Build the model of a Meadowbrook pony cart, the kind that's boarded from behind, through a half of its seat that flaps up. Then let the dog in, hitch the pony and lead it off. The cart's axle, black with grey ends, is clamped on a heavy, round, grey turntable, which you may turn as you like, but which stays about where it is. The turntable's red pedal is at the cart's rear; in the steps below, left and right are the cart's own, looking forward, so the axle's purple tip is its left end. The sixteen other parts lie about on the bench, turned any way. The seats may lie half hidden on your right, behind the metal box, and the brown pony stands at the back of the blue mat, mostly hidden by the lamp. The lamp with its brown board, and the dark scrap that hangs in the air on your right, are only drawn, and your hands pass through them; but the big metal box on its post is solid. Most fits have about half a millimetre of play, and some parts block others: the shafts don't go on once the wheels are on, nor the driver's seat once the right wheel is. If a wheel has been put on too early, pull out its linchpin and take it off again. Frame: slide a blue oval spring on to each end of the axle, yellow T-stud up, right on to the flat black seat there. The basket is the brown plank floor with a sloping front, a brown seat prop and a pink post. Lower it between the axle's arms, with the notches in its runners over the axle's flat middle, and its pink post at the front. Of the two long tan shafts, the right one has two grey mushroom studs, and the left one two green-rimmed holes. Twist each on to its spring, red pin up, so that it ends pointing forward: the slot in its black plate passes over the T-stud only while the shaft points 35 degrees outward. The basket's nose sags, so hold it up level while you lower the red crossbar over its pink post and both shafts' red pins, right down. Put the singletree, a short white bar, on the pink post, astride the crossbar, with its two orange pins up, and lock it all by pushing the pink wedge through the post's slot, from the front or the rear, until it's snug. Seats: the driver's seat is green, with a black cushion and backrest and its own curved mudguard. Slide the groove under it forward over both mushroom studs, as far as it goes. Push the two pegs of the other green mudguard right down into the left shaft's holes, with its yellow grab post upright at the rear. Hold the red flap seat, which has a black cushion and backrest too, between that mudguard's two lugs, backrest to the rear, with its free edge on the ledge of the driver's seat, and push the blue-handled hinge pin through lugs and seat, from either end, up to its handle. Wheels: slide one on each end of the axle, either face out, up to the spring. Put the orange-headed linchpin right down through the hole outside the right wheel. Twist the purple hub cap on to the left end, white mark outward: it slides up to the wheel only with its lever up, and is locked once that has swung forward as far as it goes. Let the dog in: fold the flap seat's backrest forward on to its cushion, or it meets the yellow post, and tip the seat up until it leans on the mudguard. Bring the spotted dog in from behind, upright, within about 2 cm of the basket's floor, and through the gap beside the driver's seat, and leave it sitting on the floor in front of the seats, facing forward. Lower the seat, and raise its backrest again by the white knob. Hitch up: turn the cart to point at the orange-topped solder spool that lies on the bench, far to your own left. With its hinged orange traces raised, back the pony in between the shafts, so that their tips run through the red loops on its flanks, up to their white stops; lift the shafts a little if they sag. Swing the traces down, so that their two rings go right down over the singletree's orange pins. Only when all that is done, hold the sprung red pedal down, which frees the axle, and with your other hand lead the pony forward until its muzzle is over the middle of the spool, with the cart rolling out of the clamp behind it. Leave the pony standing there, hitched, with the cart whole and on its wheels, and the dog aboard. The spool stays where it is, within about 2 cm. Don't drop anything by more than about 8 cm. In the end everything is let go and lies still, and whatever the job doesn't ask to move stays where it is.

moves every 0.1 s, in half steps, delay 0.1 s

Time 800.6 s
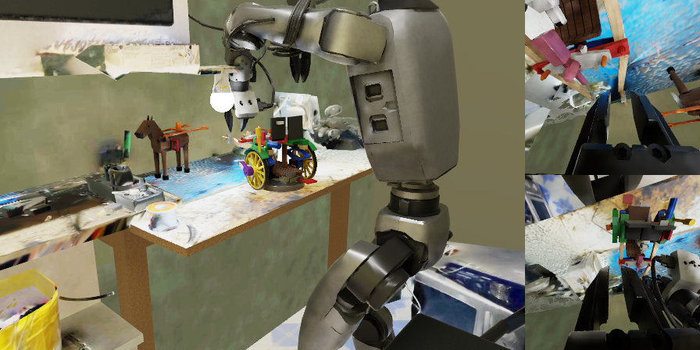C517 R524519494503600499416502446014e565460505 L486550504492595532404502472024e498490452

L497506505
L495506505
L495504505
L495504505
